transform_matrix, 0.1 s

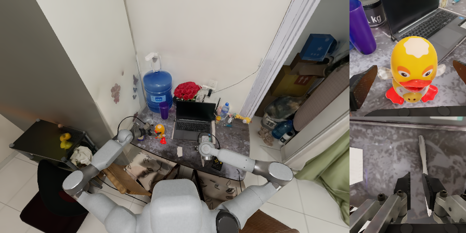R 484 -201 111, 44 -4 -90, -9 -100 0, 19. L 655 123 173, 55 -65 -53, -77 -64 0, 99. Camera -66 -2 1130, 66 -2 -75, -4 -100 -1
right matrix: 0.892 -0.094 0.441 0.484 -0.084 -0.996 -0.041 -0.201 0.443 -0.001 -0.896 0.111; gripper: 0.019
left matrix: 0.334 -0.769 0.545 0.655 -0.408 -0.639 -0.652 0.123 0.850 -0.005 -0.527 0.173; gripper: 0.099

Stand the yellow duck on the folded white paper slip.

right matrix: 0.892 -0.094 0.443 0.484 -0.084 -0.996 -0.042 -0.201 0.444 0.000 -0.896 0.111; gripper: 0.020
left matrix: 0.342 -0.768 0.541 0.668 -0.407 -0.640 -0.652 0.107 0.847 0.003 -0.531 0.155; gripper: 0.100
